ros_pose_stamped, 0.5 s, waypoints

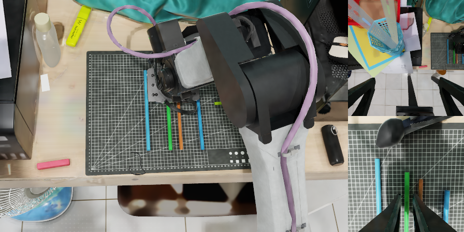R 418 -98 34, 37 0 -93, 3 -100 1, 16. L 272 268 452, 47 2 -88, 3 -100 -1, 90. Camera -2 -1 845, 40 -12 -91, -5 -99 11
right_pose: {position: {x: 0.4176, y: -0.0982, z: 0.0338}, orientation: {x: 0.982, y: 0.014, z: 0.186, w: 0.002}}
right_gripper: {position: 0.0165}
left_pose: {position: {x: 0.2719, y: 0.2677, z: 0.4523}, orientation: {x: -0.970, y: -0.012, z: -0.241, w: 0.006}}
left_gripper: {position: 0.0896}

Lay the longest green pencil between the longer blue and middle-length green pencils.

right_pose: {position: {x: 0.4085, y: -0.1580, z: 0.0690}, orientation: {x: 0.937, y: 0.309, z: 0.159, w: -0.029}}
right_gripper: {position: 0.0258}
left_pose: {position: {x: 0.2720, y: 0.2677, z: 0.4525}, orientation: {x: -0.970, y: -0.012, z: -0.242, w: 0.006}}
